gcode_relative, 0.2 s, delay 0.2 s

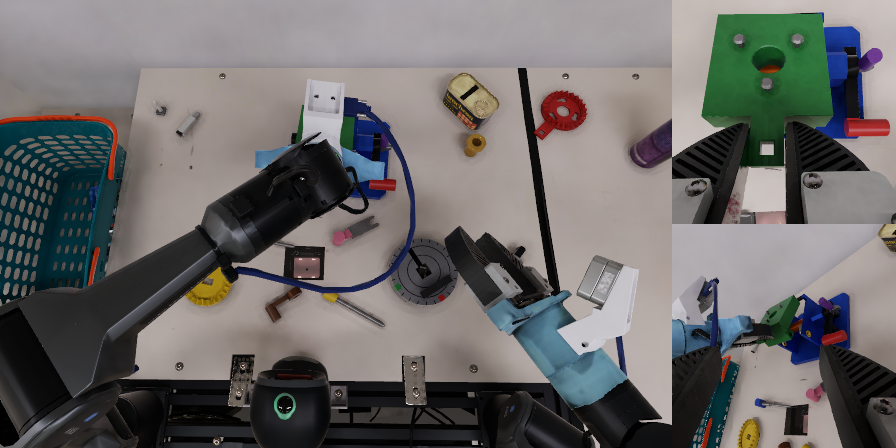R 222 -181 235, 85 46 -27, 11 -65 -75, 68. L 372 1 143, 50 1 -87, -9 -99 -6, 22. Camera 109 -27 685, 29 1 -96, 1 -100 -1

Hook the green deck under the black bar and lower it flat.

T1 G91 G1 X12.0 Y-4.9 Z-0.9 A-7.1 B-2.1 C3.6 S68.6
T2 G91 G1 X0.0 Y0.0 Z0.0 A0.0 B0.0 C0.0 S0.0
